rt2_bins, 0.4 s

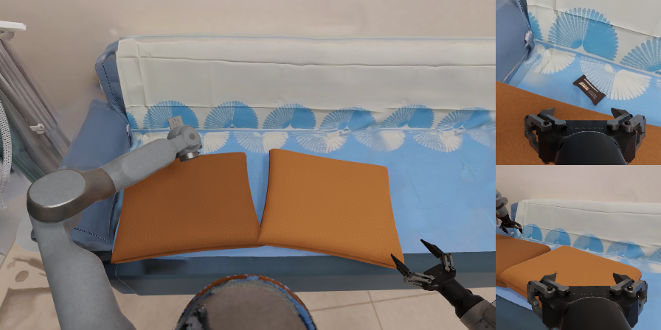R 297 -448 263, 89 37 -28, 40 -92 3, 102. L 728 240 155, 54 21 -81, 38 -93 1, 102. Camera 2 4 1020, 61 -2 -79, -1 -100 2

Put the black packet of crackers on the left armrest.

0 128 128 128 128 128 128 0 157 120 97 128 130 132 0
